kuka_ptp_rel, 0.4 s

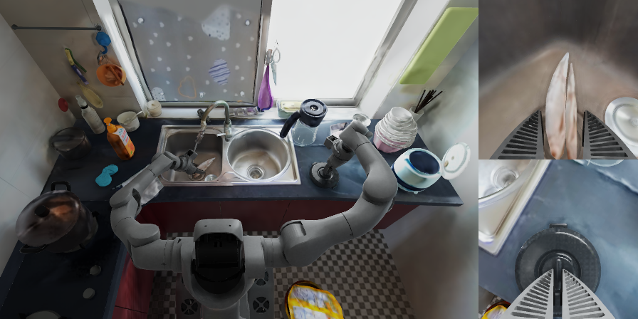R joints 97 -69 -155 -86 50 -62 58, 467 -521 268, 9 4 -100, 48 -88 0, 10. L joints -1 44 65 -76 -46 45 -22, 654 163 11, 39 -37 -84, -69 -72 0, 62. Camera -195 -36 1329, 57 -3 -82, -2 -100 2

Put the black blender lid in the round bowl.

R: PTP_REL {A1 0.92, A2 1.27, A3 0.30, A4 -0.20, A5 0.26, A6 -1.20, A7 1.15}
R: GRIP(0.0)
L: PTP_REL {A1 -0.19, A2 0.83, A3 -0.50, A4 -1.46, A5 -0.30, A6 1.07, A7 0.02}
L: GRIP(63.7)
